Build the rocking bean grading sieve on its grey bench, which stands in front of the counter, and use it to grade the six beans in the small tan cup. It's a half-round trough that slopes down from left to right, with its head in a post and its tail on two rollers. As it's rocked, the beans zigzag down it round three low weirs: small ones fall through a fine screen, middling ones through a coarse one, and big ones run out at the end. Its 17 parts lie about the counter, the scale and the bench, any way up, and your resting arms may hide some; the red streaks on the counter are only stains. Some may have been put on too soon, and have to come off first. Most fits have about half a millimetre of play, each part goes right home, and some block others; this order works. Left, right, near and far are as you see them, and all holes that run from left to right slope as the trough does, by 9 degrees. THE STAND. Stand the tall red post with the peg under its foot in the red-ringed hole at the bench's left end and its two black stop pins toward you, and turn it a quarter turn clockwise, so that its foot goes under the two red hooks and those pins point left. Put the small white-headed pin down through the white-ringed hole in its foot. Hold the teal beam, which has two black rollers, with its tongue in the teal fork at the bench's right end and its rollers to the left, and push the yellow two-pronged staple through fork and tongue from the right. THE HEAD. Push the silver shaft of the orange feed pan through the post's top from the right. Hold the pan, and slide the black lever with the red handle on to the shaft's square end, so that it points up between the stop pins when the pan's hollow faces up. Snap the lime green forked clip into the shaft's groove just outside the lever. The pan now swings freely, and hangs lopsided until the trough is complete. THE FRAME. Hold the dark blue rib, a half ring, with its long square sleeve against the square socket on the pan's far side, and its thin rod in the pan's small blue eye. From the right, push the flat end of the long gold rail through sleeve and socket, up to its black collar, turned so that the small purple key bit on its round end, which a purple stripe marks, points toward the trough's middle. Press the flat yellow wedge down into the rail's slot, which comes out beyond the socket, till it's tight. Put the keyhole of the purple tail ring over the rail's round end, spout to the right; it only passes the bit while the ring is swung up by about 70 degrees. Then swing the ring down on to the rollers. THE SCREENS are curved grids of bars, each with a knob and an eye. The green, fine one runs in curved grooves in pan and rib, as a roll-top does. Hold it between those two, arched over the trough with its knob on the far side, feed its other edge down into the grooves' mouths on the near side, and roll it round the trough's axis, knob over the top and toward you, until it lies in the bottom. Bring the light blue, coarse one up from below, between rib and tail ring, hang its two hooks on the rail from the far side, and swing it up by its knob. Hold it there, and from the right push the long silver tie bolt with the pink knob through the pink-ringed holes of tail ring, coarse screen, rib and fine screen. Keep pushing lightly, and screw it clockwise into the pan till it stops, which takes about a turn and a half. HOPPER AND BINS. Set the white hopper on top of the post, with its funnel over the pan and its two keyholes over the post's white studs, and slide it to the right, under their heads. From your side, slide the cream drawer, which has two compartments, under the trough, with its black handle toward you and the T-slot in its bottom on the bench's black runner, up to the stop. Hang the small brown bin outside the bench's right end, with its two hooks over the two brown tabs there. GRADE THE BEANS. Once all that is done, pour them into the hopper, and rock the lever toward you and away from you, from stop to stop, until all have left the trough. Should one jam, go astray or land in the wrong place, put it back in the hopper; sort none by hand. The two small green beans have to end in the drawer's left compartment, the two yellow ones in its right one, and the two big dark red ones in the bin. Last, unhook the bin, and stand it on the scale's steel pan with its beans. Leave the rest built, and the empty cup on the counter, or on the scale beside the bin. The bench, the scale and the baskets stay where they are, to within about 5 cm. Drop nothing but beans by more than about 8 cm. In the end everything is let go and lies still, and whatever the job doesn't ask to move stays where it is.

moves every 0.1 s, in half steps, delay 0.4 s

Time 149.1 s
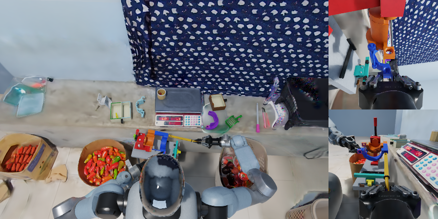C558 R551832396406532515513494599011e624762299 L503823370583510555516402493022e380773275

R500494503499498501490
R498492504
R498492507
R497496503
R494498503
R493496501
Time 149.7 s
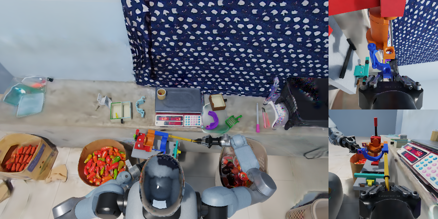C558 R551832396406532513512495599011e624762300 L503823370583510555516402493022e380773275

R490496501
R489496502
R487498501e502492509
R486498502e502492509
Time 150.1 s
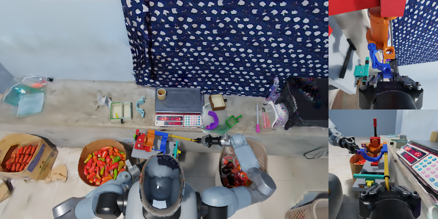C558 R551831397406531514513495599011e624762300 L503823370583510555516402493022e380773275

R491496502
R490496504
R487496504
R487496504
